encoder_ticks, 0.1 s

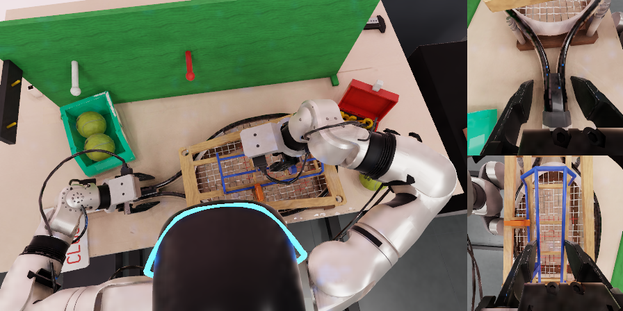R joints -81 -72 55 -32 33 61 71, 227 -97 135, -3 33 -94, 100 9 0, 43. L joints -5 74 -20 -1 -28 -13 -58, 210 167 32, 16 -76 -63, -99 -11 -13, 54. Camera 59 -4 692, 31 -4 -95, -11 -99 0
1125,1224,2673,1689,2424,2741,2854,43,1990,2889,1820,2031,1730,1902,1390,54

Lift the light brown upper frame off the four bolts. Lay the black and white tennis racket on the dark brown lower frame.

1125,1224,2673,1689,2424,2741,2854,0,1994,2886,1817,2024,1734,1903,1398,14
